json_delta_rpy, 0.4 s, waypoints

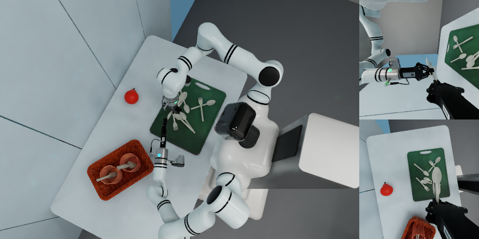R 308 -73 261, 0 0 -100, -98 20 0, 9. L 321 -18 259, 32 -95 -4, 0 4 -100, 3. Camera 138 242 1312, 11 -26 -96, -92 -39 0

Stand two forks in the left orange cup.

{"right": {"position": {"x": -0.2, "y": -1.1, "z": -0.1}, "rotation": {"roll": 0.0, "pitch": -0.4, "yaw": 0.0}, "grip": 0.11}, "left": {"position": {"x": -1.0, "y": -3.8, "z": -11.8}, "rotation": {"roll": 0.1, "pitch": 0.0, "yaw": -0.1}, "grip": 0.00}}
